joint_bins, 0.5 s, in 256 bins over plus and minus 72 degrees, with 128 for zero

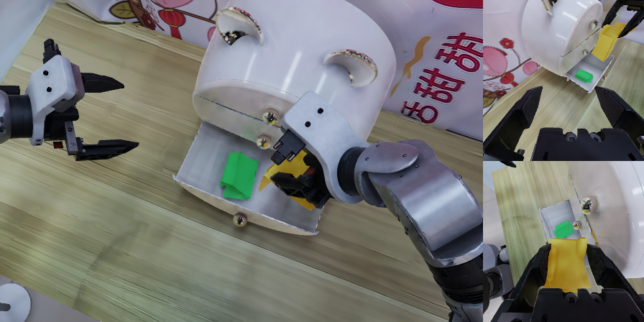R joints -85 -33 38 3 55 80 31, 306 34 189, 14 61 -78, 95 -32 -8, 51. L joints -4 77 19 5 -46 24 -67, 288 251 189, 56 -66 -50, -77 -64 0, 81. Camera 110 16 711, 32 13 -94, 39 -92 0

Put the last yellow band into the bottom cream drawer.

139 141 127 129 125 126 113 34 128 128 128 128 128 128 128 254
